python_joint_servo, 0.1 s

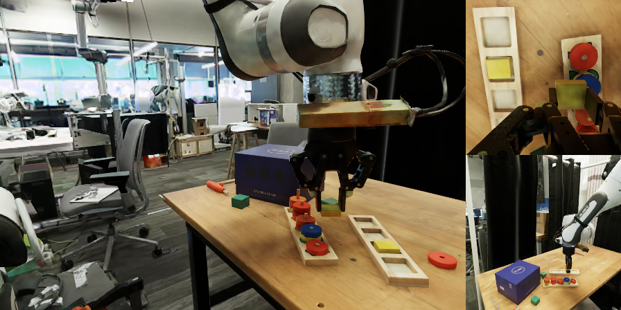R joints -9 5 0 -140 -1 146 -48, 489 -72 84, 2 -3 -100, -65 76 -3, 31. Camera 73 -311 269, 63 75 -20, 76 -65 -3
arm.servo_j([-0.149, 0.082, 0.006, -2.435, -0.019, 2.547, -0.844])
arm.gripper.move(0.031)

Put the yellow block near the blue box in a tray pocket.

arm.servo_j([-0.247, 0.167, -0.050, -2.322, 0.044, 2.491, -1.076])
arm.gripper.move(0.000)
